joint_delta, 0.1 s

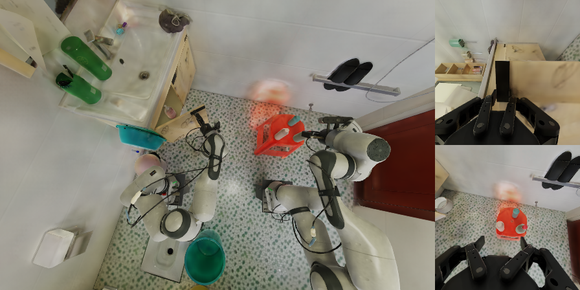R joints -1 -64 -9 -163 -7 126 -7, 344 -476 810, 46 -1 -89, 2 -100 3, 89. L joints 48 -65 -101 -140 42 137 -41, 479 206 699, 79 61 1, 1 1 -100, 34. Camera 72 -1 1550, 23 5 -97, 7 -100 -3

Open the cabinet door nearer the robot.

L424511513461503502495466
